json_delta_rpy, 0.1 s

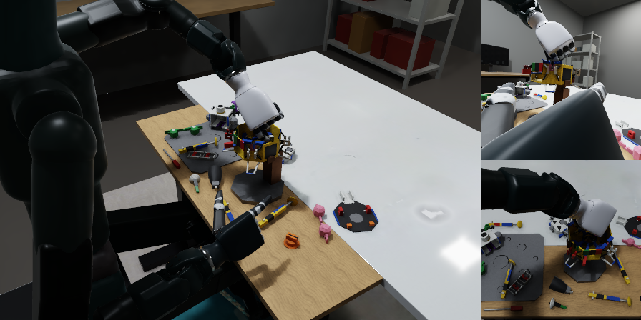R 339 -212 149, 69 67 29, 68 -73 8, 96, tips -20 13 210, -14 127 207, -28 67 143, -46 80 131, -69 90 130. L 495 -59 171, 35 -10 -93, -26 -96 0, 9, tips 9 79 216, 3 110 212, 16 74 153, 34 84 140, 58 94 142. Camera -34 -789 747, 42 69 -58, 85 -52 -1

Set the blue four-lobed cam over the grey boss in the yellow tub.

{"left": {"position": {"x": 0.3, "y": 0.1, "z": 0.5}, "grip": 0.00}}
